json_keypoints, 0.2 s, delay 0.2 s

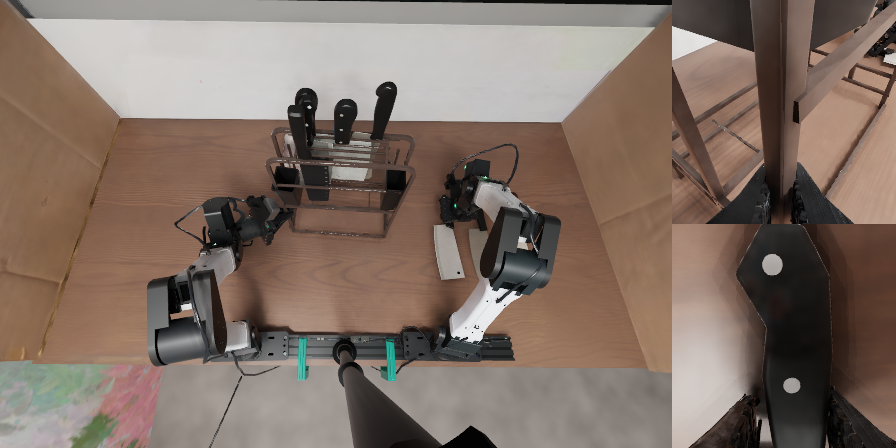R 383 -328 14, 16 1 -99, 3 -100 -1, 29. L 334 156 141, 52 -81 -26, -84 -54 0, 11. Camera -8 39 895, 38 -1 -93, 0 -100 1
{"right": {"points": [364.1, -328.9, 132.9, 382.4, -303.2, 14.6, 383.9, -352.0, 14.3]}, "left": {"points": [271.3, 254.0, 171.9, 320.7, 148.1, 140.5, 346.8, 164.8, 140.6]}}

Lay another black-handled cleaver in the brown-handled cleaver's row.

{"right": {"points": [362.8, -330.2, 132.0, 380.3, -296.2, 13.9, 382.2, -360.3, 13.1]}, "left": {"points": [271.1, 254.3, 169.3, 324.4, 151.1, 137.7, 341.2, 161.8, 137.4]}}
